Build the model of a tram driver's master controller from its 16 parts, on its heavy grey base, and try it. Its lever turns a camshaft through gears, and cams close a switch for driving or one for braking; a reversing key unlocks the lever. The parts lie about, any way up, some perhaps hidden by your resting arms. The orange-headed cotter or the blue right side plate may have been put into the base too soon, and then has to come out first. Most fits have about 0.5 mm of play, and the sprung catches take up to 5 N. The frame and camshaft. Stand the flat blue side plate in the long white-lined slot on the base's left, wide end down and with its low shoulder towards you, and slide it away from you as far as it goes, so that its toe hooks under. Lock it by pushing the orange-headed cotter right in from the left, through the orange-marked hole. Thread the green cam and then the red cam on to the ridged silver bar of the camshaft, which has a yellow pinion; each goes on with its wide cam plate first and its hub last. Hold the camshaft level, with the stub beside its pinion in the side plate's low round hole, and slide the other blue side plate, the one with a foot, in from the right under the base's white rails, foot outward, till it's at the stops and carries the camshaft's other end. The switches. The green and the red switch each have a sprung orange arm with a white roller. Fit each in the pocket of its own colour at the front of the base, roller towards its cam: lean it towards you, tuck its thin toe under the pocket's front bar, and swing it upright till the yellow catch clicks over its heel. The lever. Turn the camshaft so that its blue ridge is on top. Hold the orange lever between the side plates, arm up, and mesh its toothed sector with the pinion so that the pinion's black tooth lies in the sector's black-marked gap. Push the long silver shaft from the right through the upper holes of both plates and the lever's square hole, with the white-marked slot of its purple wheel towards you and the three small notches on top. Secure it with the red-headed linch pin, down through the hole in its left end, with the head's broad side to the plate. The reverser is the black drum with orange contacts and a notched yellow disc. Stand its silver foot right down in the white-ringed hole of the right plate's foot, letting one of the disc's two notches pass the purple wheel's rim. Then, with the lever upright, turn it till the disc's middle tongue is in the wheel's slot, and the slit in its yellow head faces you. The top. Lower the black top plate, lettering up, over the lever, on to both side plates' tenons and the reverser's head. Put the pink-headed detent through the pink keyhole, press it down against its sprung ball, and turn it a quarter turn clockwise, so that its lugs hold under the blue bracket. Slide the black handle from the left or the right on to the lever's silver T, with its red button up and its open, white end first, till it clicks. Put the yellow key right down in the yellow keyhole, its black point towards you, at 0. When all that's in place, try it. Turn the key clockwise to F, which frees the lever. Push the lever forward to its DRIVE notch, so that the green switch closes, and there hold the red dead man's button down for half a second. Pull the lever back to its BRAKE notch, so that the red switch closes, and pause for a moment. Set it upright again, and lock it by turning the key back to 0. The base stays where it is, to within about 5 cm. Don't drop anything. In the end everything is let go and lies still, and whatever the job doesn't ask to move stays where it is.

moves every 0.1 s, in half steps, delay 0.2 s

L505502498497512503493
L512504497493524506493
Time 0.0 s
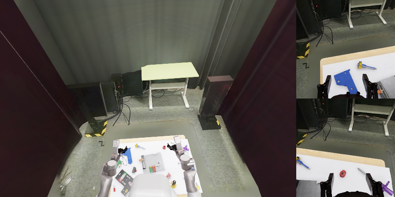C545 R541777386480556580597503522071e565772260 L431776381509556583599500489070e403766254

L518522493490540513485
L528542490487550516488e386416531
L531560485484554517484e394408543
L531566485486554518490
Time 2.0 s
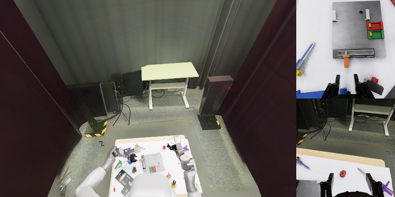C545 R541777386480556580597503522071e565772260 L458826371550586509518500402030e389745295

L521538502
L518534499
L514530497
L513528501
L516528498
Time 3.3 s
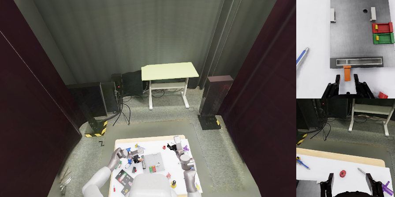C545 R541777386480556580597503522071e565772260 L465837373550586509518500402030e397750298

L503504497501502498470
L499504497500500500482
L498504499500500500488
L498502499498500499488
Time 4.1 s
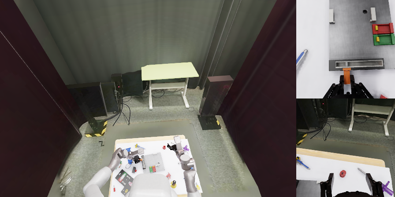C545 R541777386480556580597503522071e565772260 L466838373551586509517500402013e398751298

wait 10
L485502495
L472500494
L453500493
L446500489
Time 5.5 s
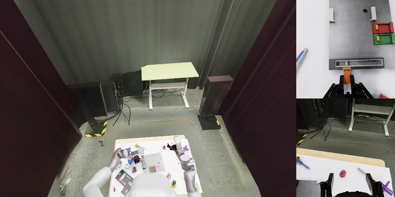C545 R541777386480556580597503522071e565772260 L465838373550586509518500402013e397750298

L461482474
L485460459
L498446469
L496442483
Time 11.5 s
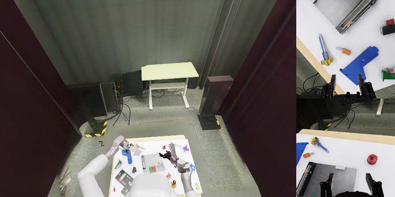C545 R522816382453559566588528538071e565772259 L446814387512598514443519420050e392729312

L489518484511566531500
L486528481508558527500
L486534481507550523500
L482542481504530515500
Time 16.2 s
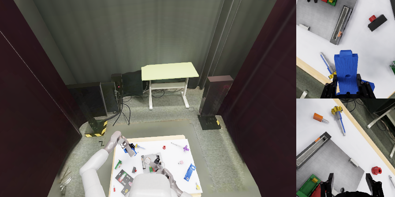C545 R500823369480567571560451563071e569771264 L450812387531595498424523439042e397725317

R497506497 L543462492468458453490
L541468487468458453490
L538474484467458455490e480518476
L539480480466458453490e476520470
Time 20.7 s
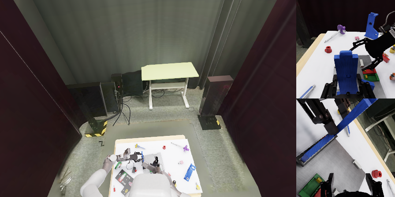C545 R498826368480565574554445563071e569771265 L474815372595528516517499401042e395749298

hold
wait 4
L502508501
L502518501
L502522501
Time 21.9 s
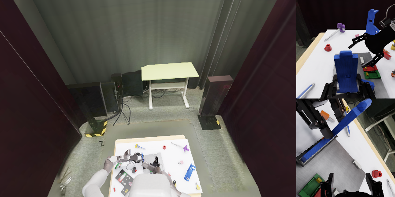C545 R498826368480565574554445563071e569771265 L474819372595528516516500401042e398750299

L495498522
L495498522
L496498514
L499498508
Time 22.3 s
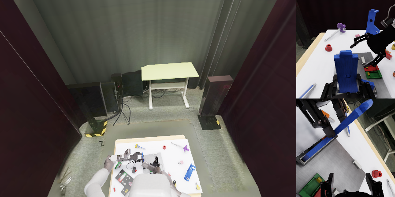C545 R498826368480565574554445563071e569771265 L474819374595527515516500401042e400751300

L498498506
L498498506
L498498506
L498498504
L498498504
L498498504
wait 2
L499498502500498500514
L499498502500498500511
L500500500500500500510
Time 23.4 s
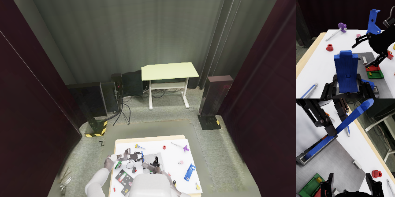C545 R498826368480565574554445563071e569771265 L473819375595528516516500401042e401751301

L507502494
L506500496
L503500497
hold
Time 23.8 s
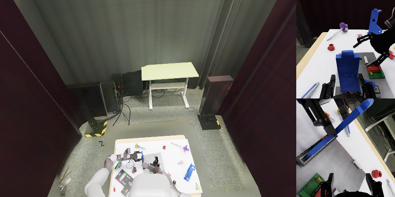C545 R498826368480565574554445563071e569771265 L473819376595528517517500401052e401751301

L487500494
L475496491
L458490491
L452486490
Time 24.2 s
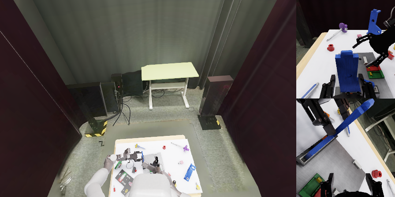C545 R498826368480565574554445563071e569771265 L472818375595528516517500401052e399750300

L444488493498496504500
L441490494497492507500
L435502504491480520489
L431516514486470531489
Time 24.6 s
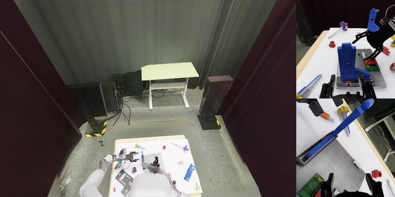C545 R498826368480565574554445563071e569771265 L462816374594530518519500402052e393747297

L443528517484466537484
L452536520483464539490
L470544524485466535491
L480550526486468531495
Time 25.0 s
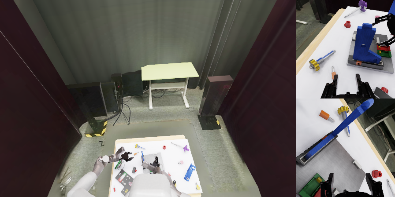C545 R498826368480565574554445563071e569771265 L448821378578553534542497409036e382740290

L498546519490478522500
L510538513494488515500
L508522506498494506500
L504508502
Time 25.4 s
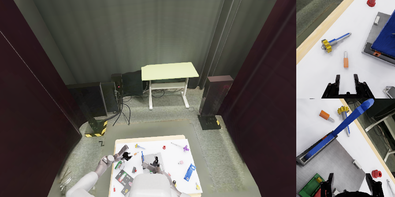C545 R498826368480565574554445563071e569771265 L444831383558570543560500420030e381739290

hold
hold
hold
hold
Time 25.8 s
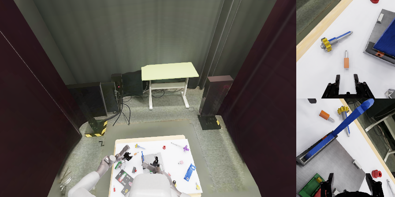C545 R498826368480565574554445563071e569771265 L444833383556571543561500421030e383741291

L513516510
L522528519500502500500
L520524513
L514520513
L514518513
L518516510
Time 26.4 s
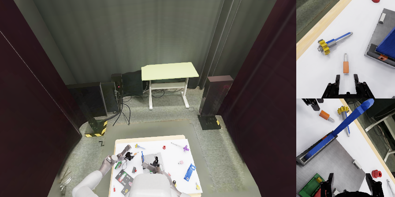C545 R498826368480565574554445563071e569771265 L447837386556571543561500421030e387743294

L511514509
L508510508
L508510508
L510510507
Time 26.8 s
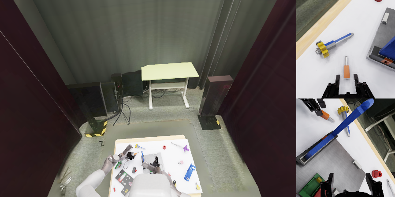C545 R498826368480565574554445563071e569771265 L450840388556571543561500421030e390746296

L510510507
L508508506
L505504504500502500471
L502500501500502500471
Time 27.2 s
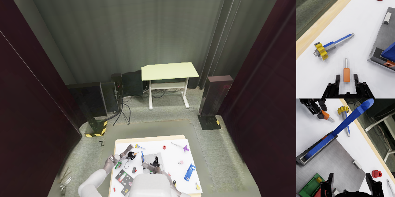C545 R498826368480565574554445563071e569771265 L452843389556571543561500421030e393747298

L499498502499500502483
L500498500499500502488
L499498502500500500488
L499500502502500501488
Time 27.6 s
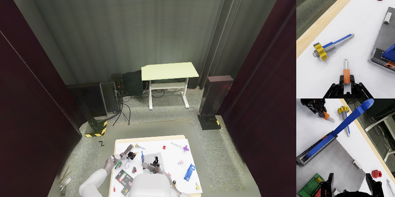C545 R498826368480565574554445563071e569771265 L452843389556571543561499421013e394747298

hold
hold
hold
hold
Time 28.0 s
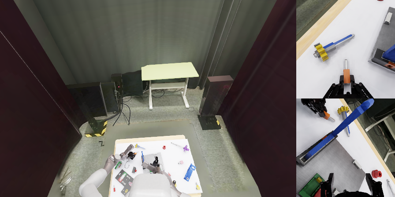C545 R498826368480565574554445563071e569771265 L452843390556571543561500421013e393747298

hold
R501486507507492494500 L500486500
R503472514513484490500 L500472500
R505452533523472482500 L501452503
R508440547530466476500 L500442504
R512448553533464475500 L501446494501512498490
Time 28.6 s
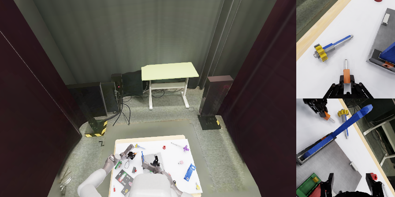C545 R498822369478561576547438563071e573770267 L452840389556571543561500421013e391745297

R511462550532464477500 L500456480501522498490
R512494533521474481500 L497482457502534501490
R511514520515484485500 L502504435502544501490
R505516509508492492500 L508528431500544500490
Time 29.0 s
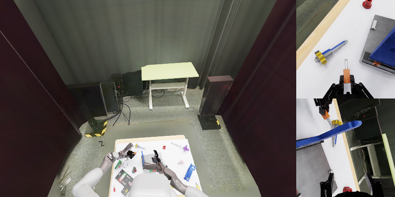C545 R499813378467549581521420556071e583765276 L453831385561571536551500414013e387741297

R505508504 L513538440500542500490
L522536464500530500490
L528530486500518500490
L519514497500508500490
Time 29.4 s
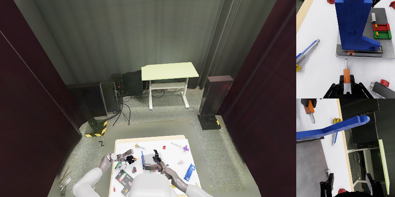C545 R500815380465546581514417553071e585764278 L455836372569570516523500403013e387741298

L506504501
hold
hold
hold
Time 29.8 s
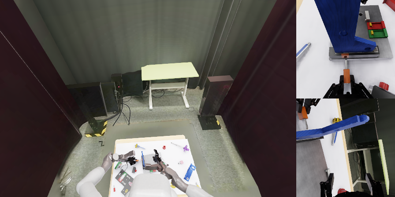C545 R500815380465546582514417553071e585764278 L458839371570570512517500401013e391742300

hold
L506500502
L512502503
L512500503499500502490
L512500503
L514500504
L512500503
L506500502
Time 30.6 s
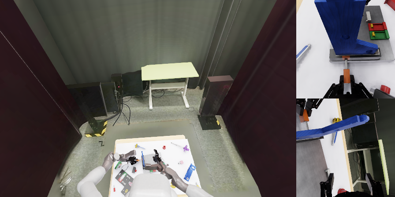C545 R500815380465546581514417553071e585764278 L460839372569571512517500402013e392743301

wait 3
L504502500
L510502502
L513500501
L513500501
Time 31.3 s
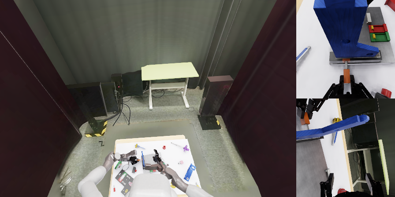C545 R500815380465546581514417553071e585764278 L462839372569571512517500401013e393743302

L508500501
L504500500
hold
hold
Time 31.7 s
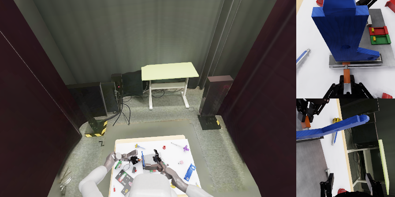C545 R500815380465546581514417553071e585764278 L464839372569571512517500401013e393743302

hold
L506500501
L512500503
L513500501
L513500501
L512500503
L513500501
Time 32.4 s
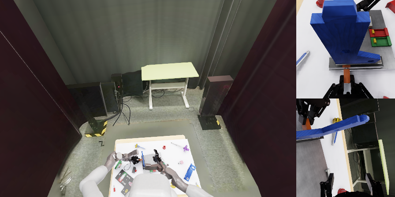C545 R500815380465546581514417553071e585764278 L465839373569571512517500402013e394744303

L506500501
L506500501
L506500501
L506500501
L506500501
L506500501
L506500501
L506500501
L506500501
L506500501
L506500501
L506500501
L506500501
L506500501500500500514
L506500501500500500511
L506498501500502500509
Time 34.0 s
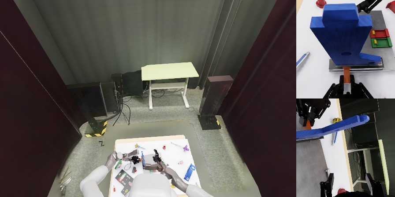C545 R500815380465546581514417553071e585764278 L466839373569571512517500402014e395744303

hold
hold
hold
hold
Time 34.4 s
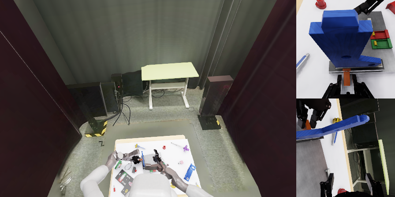C545 R500815380465546581514417553071e586763278 L467839373569571511517500401023e395743303

R510482502493496506500 L486490496
R522464505486490511500 L474480495
R548432519483486519500 L462468497
R568418523477482523500 L461458498
R588410529477480523500 L466450492502504501500
R591412531474478524500 L473448486504510502500
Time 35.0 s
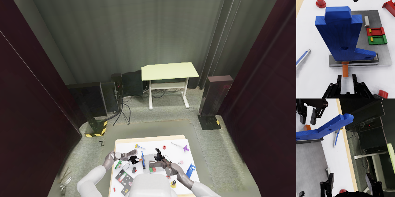C545 R505808380452552571517427566071e594758279 L462835372569572511516499401023e390741301

R589436532475480522500 L502444466508524508508
R586454533478484521500 L524442449510536513508
R560492522482488516500 L554446436509544515510
R538514519489494510500 L565454437509544515506
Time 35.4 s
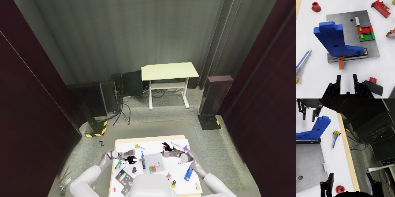C545 R520794383432554550517445582071e606746282 L459825366567574505504503400028e384734299

R512516507493498506500 L577462433509544515507
R502506505 L582470433509544515505
L587476431509546515507
L588480433510546513505
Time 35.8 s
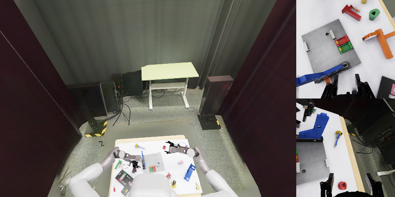C545 R527795386427553543516452586071e606745284 L471817354557582491473508404038e384730303

L589486436508544512506e554510545
L589492436507544514500e565512550
L591496435509544515505
L591500435509544515500
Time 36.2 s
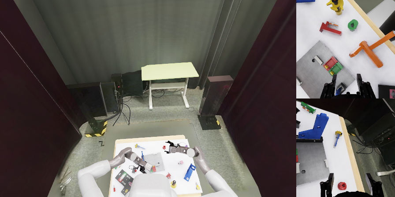C545 R527795386426552543516453586071e606745285 L487815340542588480444508418045e393730312

L587508435509544515500
L585516441509544515500
L575530443509544515500
L569540447509542515500e622488531
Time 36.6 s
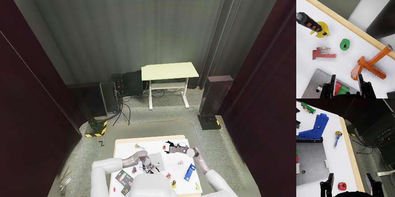C545 R527795386426552543516453587071e606745285 L505816328526593475421506439049e411731322

L542546464506530511500e592488518
L519544482505520509500
L502528496502508505500
L502510494
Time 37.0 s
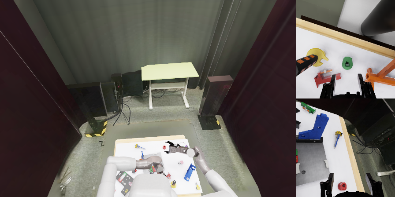C545 R527795386426552543516453587071e606745285 L516823319511596476408501461049e431730327

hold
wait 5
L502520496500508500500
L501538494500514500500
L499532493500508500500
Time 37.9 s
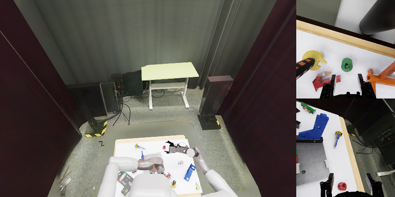C545 R527795386426552543516453587071e606745285 L516826318509597476407500465049e434731327

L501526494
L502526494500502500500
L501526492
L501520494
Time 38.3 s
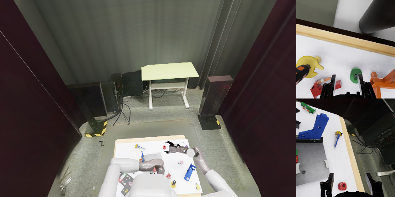C545 R527795386426552543516453587071e606745285 L517833317508597476405500469049e436733325

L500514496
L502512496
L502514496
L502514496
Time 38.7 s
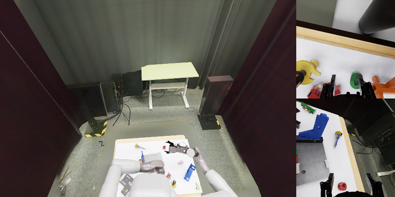C545 R527795386426552543516453587071e606745285 L517836316508597475405500470049e438735324

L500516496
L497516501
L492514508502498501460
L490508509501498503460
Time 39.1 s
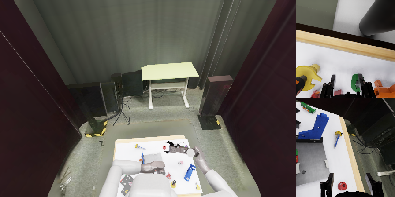C545 R527795386426552543516453587071e606745285 L518838314509596474404501471050e439736324

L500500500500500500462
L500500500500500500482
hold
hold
